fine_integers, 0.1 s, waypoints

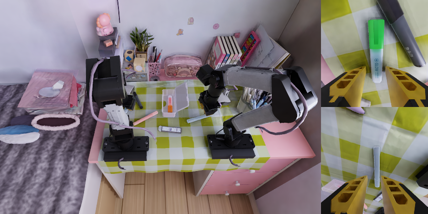R 151 -139 60, 9 6 -99, -95 -29 -11, 26. L 215 253 13, 16 -4 -99, -24 -97 0, 39. Camera -382 90 743, 63 -2 -77, -3 -100 0
15096,-13872,6043,-24419,18039,-596,2583,21538,25256,1277,30896,-3713,2596,3923

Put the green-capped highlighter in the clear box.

15099,-13886,6018,-24482,17941,-660,2538,21763,25159,1282,30829,-3703,2689,0
